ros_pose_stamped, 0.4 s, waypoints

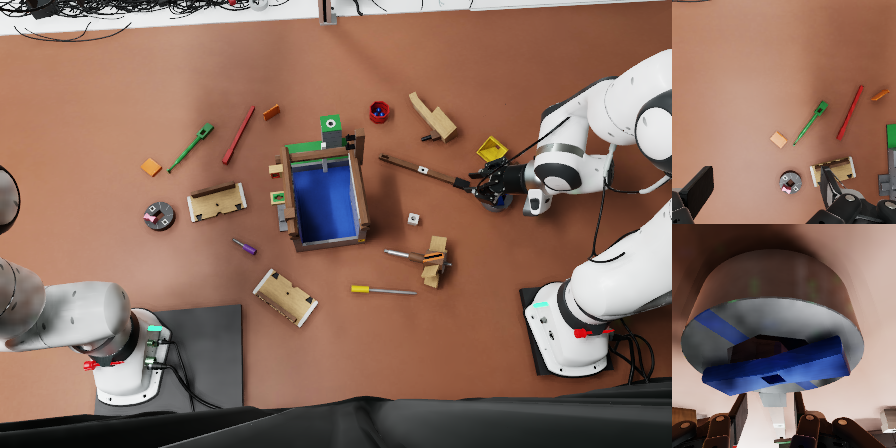R 358 -363 28, 31 64 -70, -90 44 -1, 43. L 574 522 498, 6 -2 -100, -3 -100 1, 88. Camera -165 28 1171, 35 -1 -94, -6 -100 -1
right_pose: {position: {x: 0.3578, y: -0.3629, z: 0.0276}, orientation: {x: -0.491, y: 0.782, z: 0.202, w: 0.328}}
right_gripper: {position: 0.0431}
left_pose: {position: {x: 0.5738, y: 0.5222, z: 0.4977}, orientation: {x: 0.999, y: -0.016, z: 0.032, w: 0.007}}
left_gripper: {position: 0.0884}

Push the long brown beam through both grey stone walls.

right_pose: {position: {x: 0.3608, y: -0.3534, z: 0.0190}, orientation: {x: -0.494, y: 0.780, z: 0.203, w: 0.325}}
right_gripper: {position: 0.0425}
